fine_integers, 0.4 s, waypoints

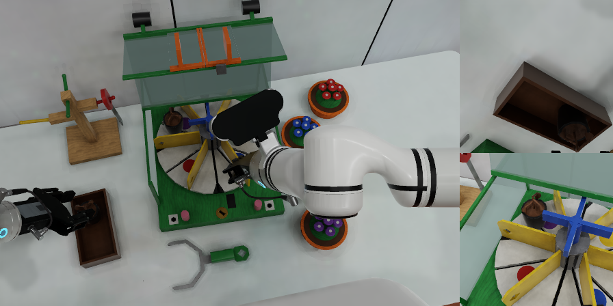R 401 -41 92, 48 18 -86, 34 -94 0, 3. L 379 240 84, 35 -44 -83, 79 62 0, 42. Camera 103 35 782, 42 -8 -90, -19 -98 0
40117,-4113,9168,-28967,-5103,-7950,301,37906,24035,8426,11315,23229,-3407,4202

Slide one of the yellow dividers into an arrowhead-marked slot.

39263,-1320,9319,-30086,-1779,-7483,0,37902,24018,8412,11329,23236,-3408,4086
